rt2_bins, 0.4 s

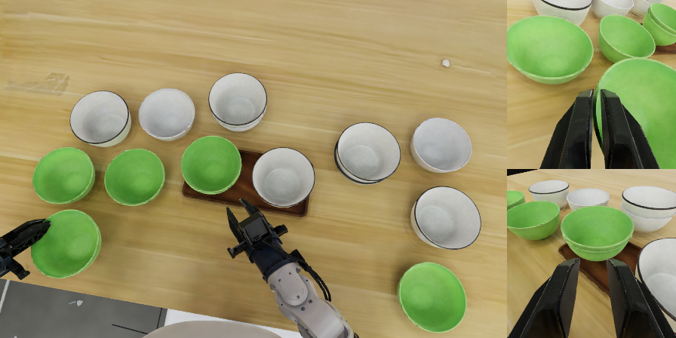R 250 27 95, 71 62 -33, 65 -76 0, 23. L 174 347 92, 75 -42 -51, -31 -91 28, 5. Camera 123 -20 693, 32 5 -95, 15 -99 0

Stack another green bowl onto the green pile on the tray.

0 128 128 128 128 128 128 183 128 128 128 128 128 128 255
